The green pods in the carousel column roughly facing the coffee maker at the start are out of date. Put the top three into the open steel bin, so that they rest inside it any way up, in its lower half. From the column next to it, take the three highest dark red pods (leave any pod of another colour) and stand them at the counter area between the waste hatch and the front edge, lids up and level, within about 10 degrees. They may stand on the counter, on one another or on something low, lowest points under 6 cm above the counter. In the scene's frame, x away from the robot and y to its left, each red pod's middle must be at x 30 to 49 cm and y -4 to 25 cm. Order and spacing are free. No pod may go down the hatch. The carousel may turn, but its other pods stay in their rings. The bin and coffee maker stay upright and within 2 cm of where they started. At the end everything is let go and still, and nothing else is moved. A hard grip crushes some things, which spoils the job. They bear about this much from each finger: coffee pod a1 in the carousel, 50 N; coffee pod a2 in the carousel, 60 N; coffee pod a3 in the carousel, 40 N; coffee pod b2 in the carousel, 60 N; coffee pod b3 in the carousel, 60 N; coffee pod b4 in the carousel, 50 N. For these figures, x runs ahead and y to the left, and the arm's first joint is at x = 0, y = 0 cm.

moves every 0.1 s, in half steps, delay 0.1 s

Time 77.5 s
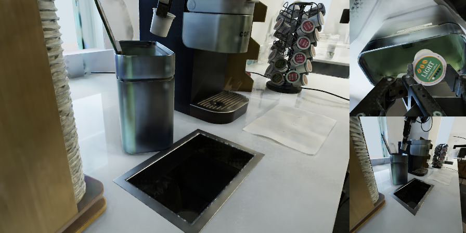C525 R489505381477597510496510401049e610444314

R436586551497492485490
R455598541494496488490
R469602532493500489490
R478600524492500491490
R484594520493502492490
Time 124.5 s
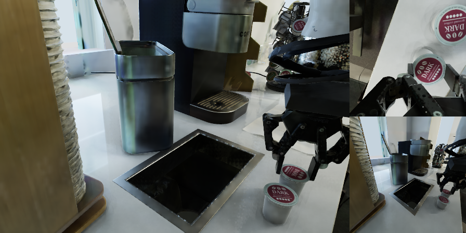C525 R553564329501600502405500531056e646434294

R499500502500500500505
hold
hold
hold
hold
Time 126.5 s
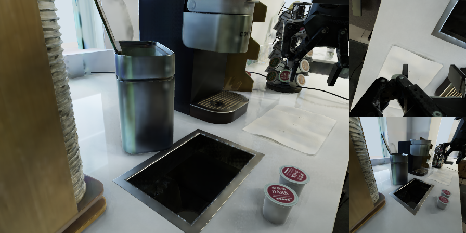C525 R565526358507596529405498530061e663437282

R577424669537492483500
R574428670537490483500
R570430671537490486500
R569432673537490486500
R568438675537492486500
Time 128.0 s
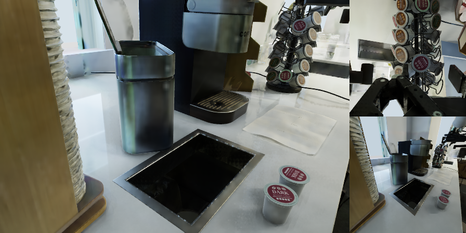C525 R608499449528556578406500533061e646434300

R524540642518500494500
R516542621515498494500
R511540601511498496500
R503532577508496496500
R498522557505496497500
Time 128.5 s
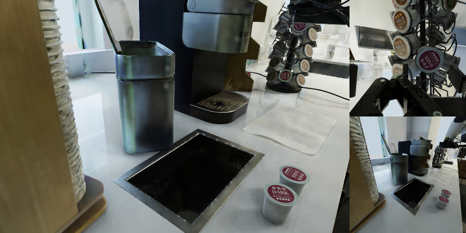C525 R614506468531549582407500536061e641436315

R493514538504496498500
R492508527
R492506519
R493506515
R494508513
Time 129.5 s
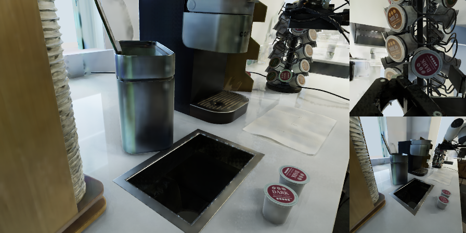C525 R613508473530547583406500534061e639437321

hold
R500498497
R498498496
R498498496
R500498497
hold
R502498497
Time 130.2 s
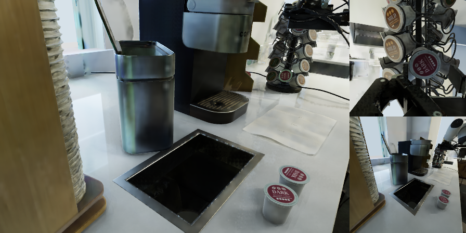C525 R613507473530547583406500534061e639437321

R502498497
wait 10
R501502496
R504508508
R508512519
R510516526
R509520533
R505520535
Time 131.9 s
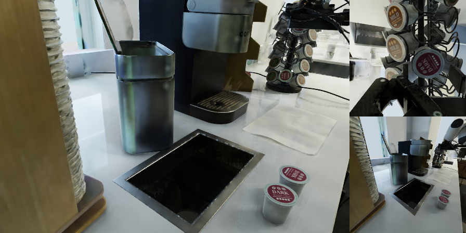C525 R615508474531547583406500535061e639438322

R500516536
R495512532
R493508528
R493506525
R494504523
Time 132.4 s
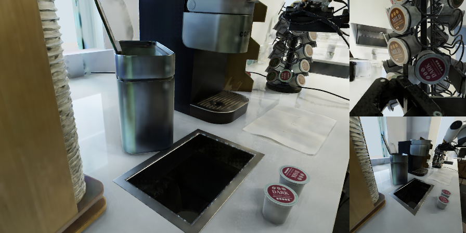C525 R616510475531547582406501535061e638438324

R494504523
R497506520
R498506516
R497504507
hold
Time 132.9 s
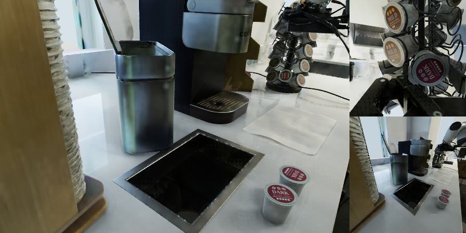C525 R615511478530547583406500534061e638439326

R497496498
R498496496
R499496494
R501498496
R502498494
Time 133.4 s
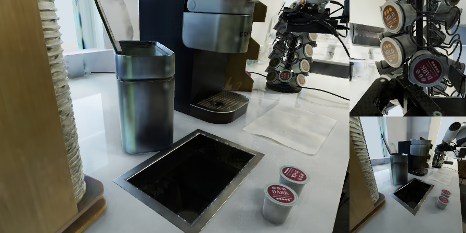C525 R615510479530547583406500534061e638439326

R502498494
R502498494
R502498494
R502498494
R504498495
R504498495
R502500494
R502502494
R502502494
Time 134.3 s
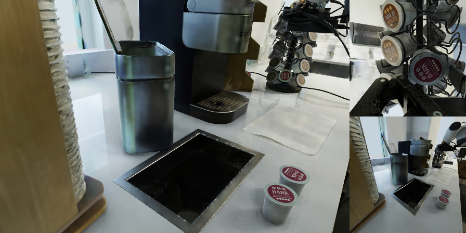C525 R615510479530547583406500534061e638439326

R501502496
hold
hold
hold
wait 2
R502500501500502500478
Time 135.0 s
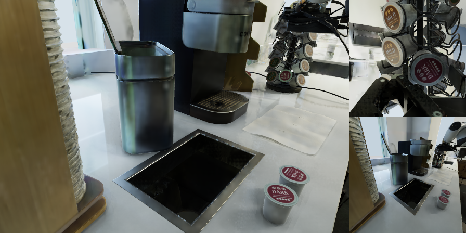C525 R615510478530547583406500534061e638439326

R502500501500502500478
R502500501500502500481
R500500500500500500490
R502500501500500500491
R500500500500500500491
R500500500500500500491
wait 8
R498500499504500498490
R498498496510500497490
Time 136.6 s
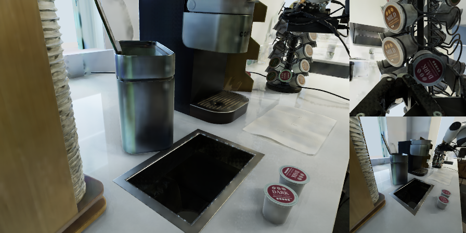C525 R615510478530547583406500534049e638439326

R497498495515500494490
R496498492519500492490
R496496486519500492490
R494494482518500494490
R490490474512500497490
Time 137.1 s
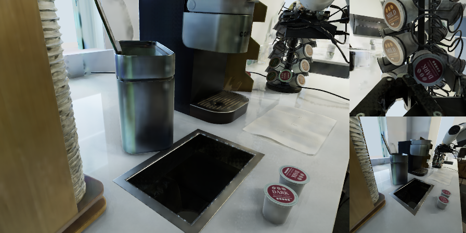C525 R615510477532537587406501535049e637439325

R488488467510498497490
R487486462507498498490
R487484459
R487480456
R485476455
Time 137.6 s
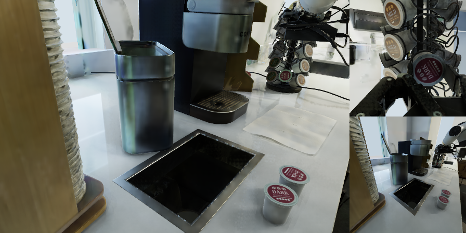C525 R613508472533533588406500535049e638437321

R487480459
R490484464
R494492475
R498498483
R497502490
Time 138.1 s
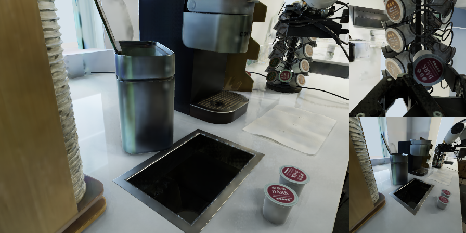C525 R611505467532532589406499534049e639436316

R498502493
R498502496
R498502496
R498502496
hold
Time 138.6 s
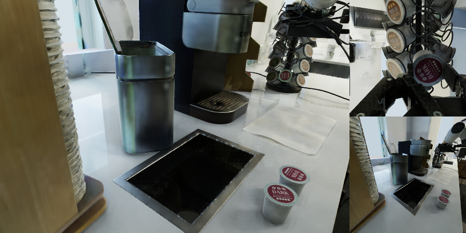C525 R611505466532532589406499534049e640436315

hold
hold
hold
hold
hold
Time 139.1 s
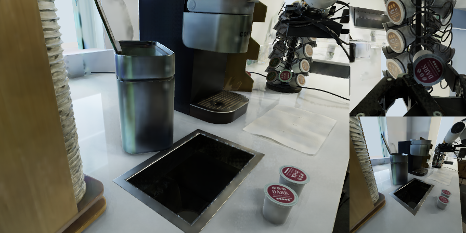C525 R611505466532532589406500534049e640436315

hold
hold
hold
R487492474495500503490
R480482448489500504490
R461476402478496508490
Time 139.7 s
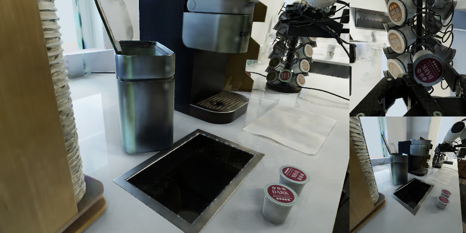C525 R610505464533535588406500535049e641435312

R448472366471492510490
R437480335464488513490
R431488317460484514490
R433502308456484513490
R439514308454486512490
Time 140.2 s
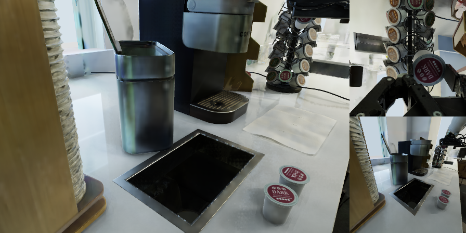C525 R597502438524557578404500529049e648434296

R442528310453490514490
R442540316453492514490
R445554323452496513490
R445562328452498513490
R446572334452502513490
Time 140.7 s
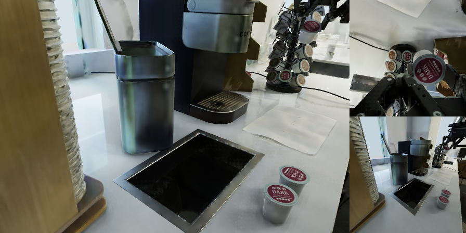C525 R586511402516581557403501525049e659436284

R448578338452504515490
R448582344452506515490
R451584346453506517490
R451584353456506513490
R450584360459508513490
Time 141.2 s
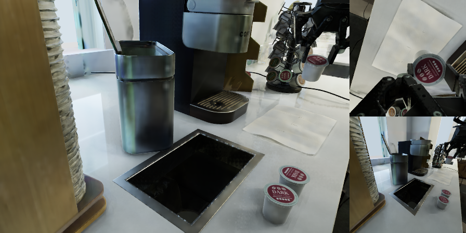C525 R576528371509596527404501527049e664437283

R449586372464508513490
R448588382467508512490
R445590399473508512490
R441594417478508511490
R447594442485510509490
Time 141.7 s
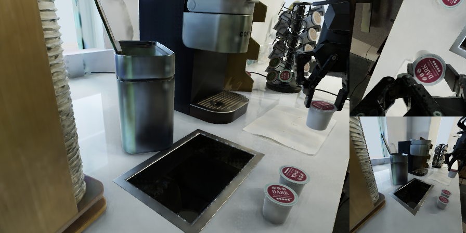C525 R570543348504600507404502527049e665437286

R453596463489510507490
R463586483493510505490
R470578496498510503490
R473560504500508503490
R475546508502508504490
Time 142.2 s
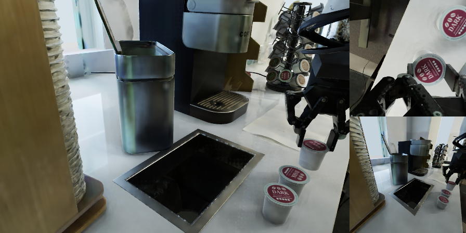C525 R567560341502600500404502527049e657435292

R475532508502508504490
R477522507502508504490
R477512507502508504490
R478506508502508504490
R478502508502508504490
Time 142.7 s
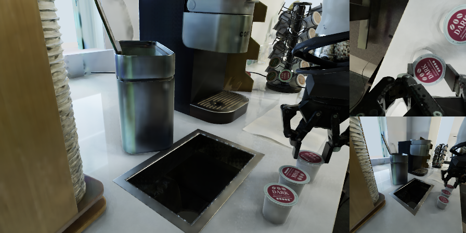C525 R566564341502600500404502527049e653434294

R478502508502508504490
R478502508502508504490
R478502508502508504490
R481502505500508503490
R486500504
R489498504
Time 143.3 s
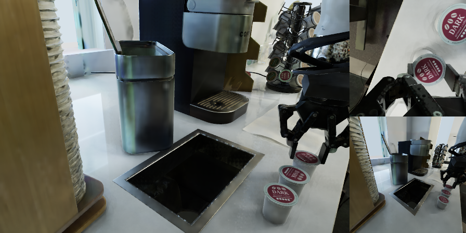C525 R564565341501600500405501530049e652434295

R492498507
R496498505
hold
hold
hold
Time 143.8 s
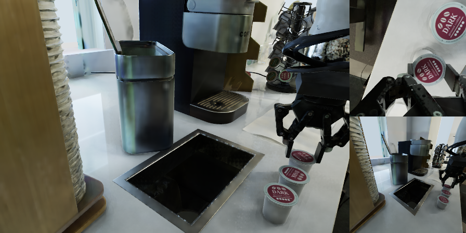C525 R563565342500600500405500531049e651434296

hold
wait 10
R503498500501498498514
R503498500501498498513
R503498500501498498513
R503498500500500500505
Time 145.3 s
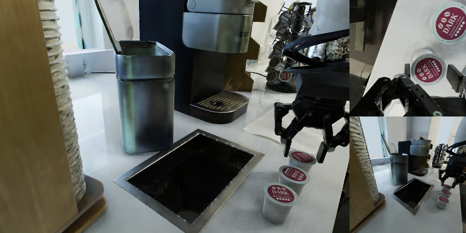C525 R563565342501600500405501531062e651434296

hold
hold
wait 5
R500474500
R502446501
R504406508
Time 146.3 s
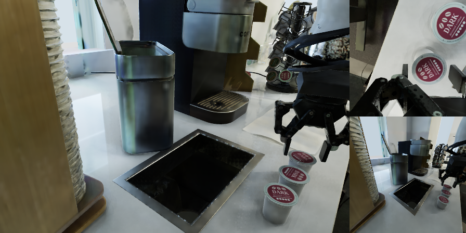C525 R564563342501600500405501531062e654434294

R503376515
R507370523
R511378532
R511402532
R509424530
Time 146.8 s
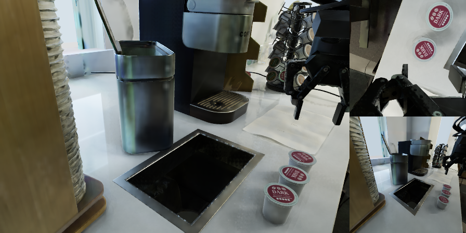C525 R566541344500600500405500532062e664436289

R506450525
R504468521
R499484517
R499492514
R497496513
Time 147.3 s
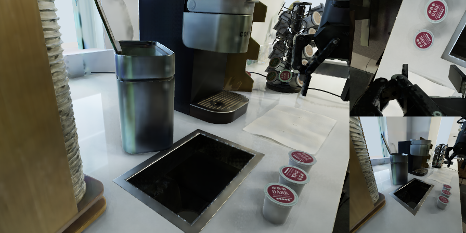C525 R567535346500600500405500532062e667437287

R497498513
R497498513
R494498513
R496498512
R495500509
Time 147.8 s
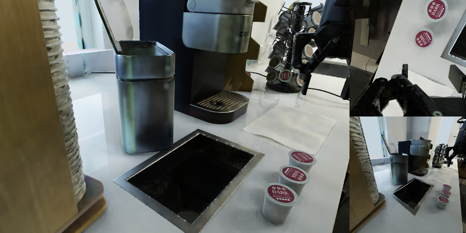C525 R567534347500600500405500531062e667437287

R495502506
R495504503
R496504502
hold
hold
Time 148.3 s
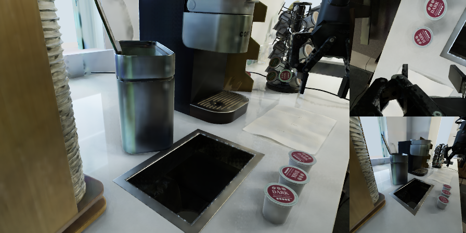C525 R566534348501600500405501531062e666437288

hold
hold
hold
hold
hold
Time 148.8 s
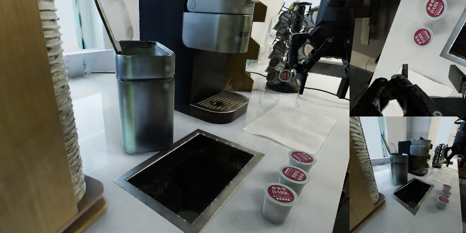C525 R566535348501600500405501531062e665437288

hold
hold
hold
hold
hold
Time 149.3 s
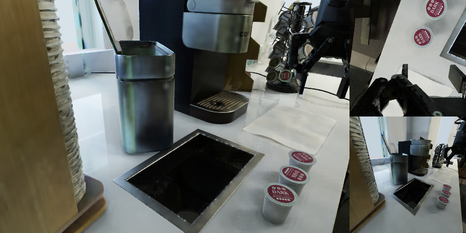C525 R566535348501600500405501531062e665437288

hold
hold
hold
hold
hold
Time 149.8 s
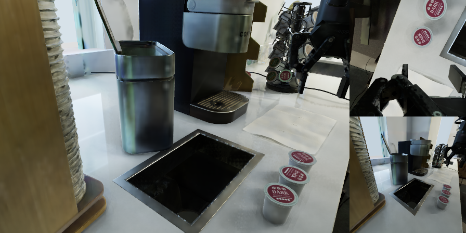C525 R566534348501600500405501531062e665437288

done
